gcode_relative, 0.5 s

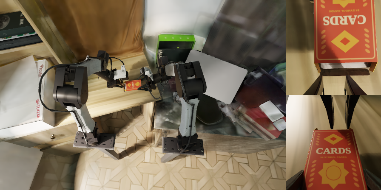R 330 20 47, -16 90 -41, 99 16 -4, 63. L 325 125 44, 8 -54 -84, -99 -15 0, 25. Camera -153 -23 848, 46 2 -89, 6 -100 1

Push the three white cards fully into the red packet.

T1 G91 G1 X0.0 Y0.0 Z0.0 A0.0 B0.0 C0.0 S40.1
T2 G91 G1 X1.7 Y-10.1 Z1.0 A0.0 B0.0 C-0.2 S24.3
